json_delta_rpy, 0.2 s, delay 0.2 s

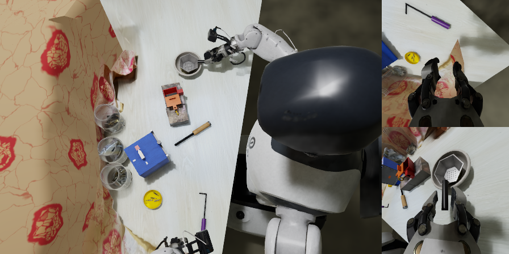R 331 -475 71, 78 37 -50, 10 -87 -48, 33. L 266 358 204, -15 -9 -98, -50 86 0, 32. Camera 269 191 1206, 6 -27 -96, -98 -20 0

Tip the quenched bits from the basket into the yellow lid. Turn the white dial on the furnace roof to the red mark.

{"right": {"position": {"x": -5.4, "y": -2.3, "z": 7.1}, "grip": 0.30}}
